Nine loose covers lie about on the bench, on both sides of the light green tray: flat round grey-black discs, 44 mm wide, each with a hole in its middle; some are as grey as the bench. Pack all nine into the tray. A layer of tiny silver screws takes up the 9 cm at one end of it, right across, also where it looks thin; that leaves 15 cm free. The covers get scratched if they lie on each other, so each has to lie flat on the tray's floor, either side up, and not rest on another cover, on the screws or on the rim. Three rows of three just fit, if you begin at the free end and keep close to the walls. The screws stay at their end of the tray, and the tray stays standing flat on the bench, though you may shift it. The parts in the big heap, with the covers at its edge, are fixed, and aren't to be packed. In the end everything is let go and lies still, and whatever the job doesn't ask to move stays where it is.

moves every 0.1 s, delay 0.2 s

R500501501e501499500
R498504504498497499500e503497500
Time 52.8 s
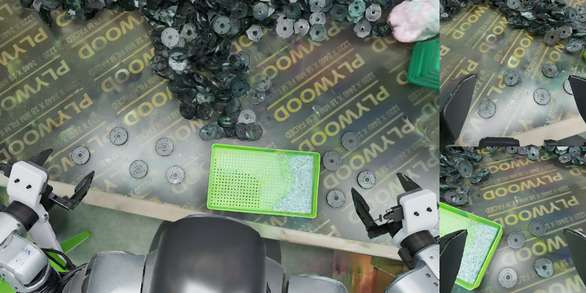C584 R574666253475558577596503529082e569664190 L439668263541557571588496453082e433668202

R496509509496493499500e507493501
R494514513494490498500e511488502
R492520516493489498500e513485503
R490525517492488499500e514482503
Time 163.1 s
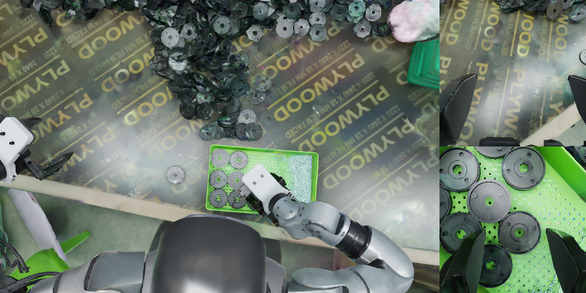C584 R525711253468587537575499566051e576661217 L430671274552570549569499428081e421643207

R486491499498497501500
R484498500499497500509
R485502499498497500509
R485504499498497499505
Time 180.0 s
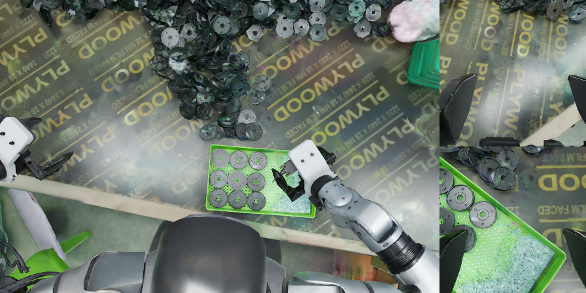C584 R542693265467580551584500555081e583644210 L430671274552570549569499428081e421643207

hold
hold
hold
hold
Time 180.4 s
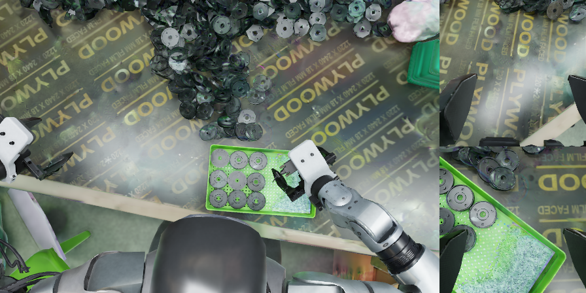C584 R542693265467580551584500555081e583644210 L430671274552570549569499428081e421643207

done
